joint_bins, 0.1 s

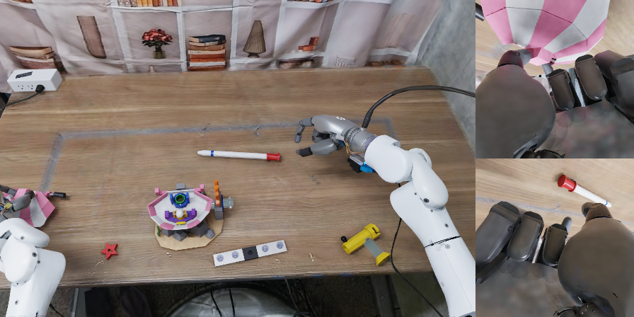R joints -54 -40 -4 -105 -26 -1 37, 574 -206 133, 8 50 -86, -99 16 0, 23, tips -46 -147 232, -45 -179 232, -14 -138 140, 5 -143 133, 21 -150 124. L joints 66 20 -6 -108 41 54 2, 526 515 63, 51 -7 -86, 14 99 0, 19, tips -63 154 219, -63 183 219, -32 150 130, -10 154 129, 2 168 110. Camera 34 -9 875, 57 -4 -82, -7 -100 0

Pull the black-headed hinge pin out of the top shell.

128 128 128 128 128 128 128 68 128 128 128 128 128 128 128 128 128 128 128 128 128 128 128 129 135 132 127 114 132 136 29 128 128 128 128 128 128 128 128 128 128 128 128 128 128 128
